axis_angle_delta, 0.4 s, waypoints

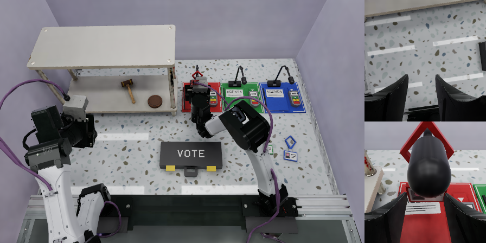R 500 -51 89, 100 -1 -1, -1 -100 0, 53. L 193 322 244, 74 -9 -67, -13 -99 0, 43. Camera -176 -5 964, 49 2 -87, 0 -100 -2

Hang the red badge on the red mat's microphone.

right position: 0.0 -0.1 0.0; gripper: 7.6
left position: 0.0 0.0 0.0; gripper: 4.3
